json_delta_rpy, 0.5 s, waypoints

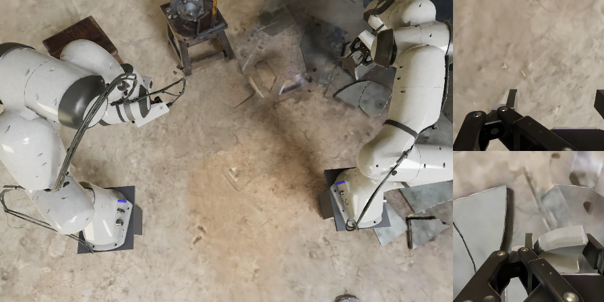R 636 -662 174, -5 34 -94, 83 54 15, 60. L 378 320 239, 0 0 -100, -45 90 0, 89. Camera -174 28 1324, 32 -2 -95, -8 -100 -1

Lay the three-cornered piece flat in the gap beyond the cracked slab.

{"right": {"position": {"x": -36.4, "y": 61.7, "z": -34.5}, "rotation": {"roll": -16.5, "pitch": -4.2, "yaw": 5.2}, "grip": 0.26}, "left": {"position": {"x": 0.2, "y": 0.1, "z": -0.1}}}
